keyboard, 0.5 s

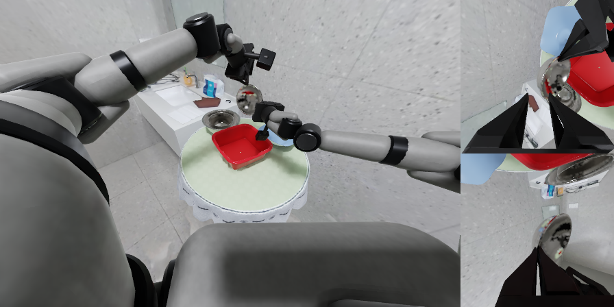R 122 257 522, -14 12 98, -98 -14 -12, 1. L 63 164 544, 42 73 53, -33 67 -66, 35. Base. Camera 482, 0 71 70, 100 0 0

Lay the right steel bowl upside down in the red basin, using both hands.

R> x1 L> d16 f25 w17 i1 e1 x17
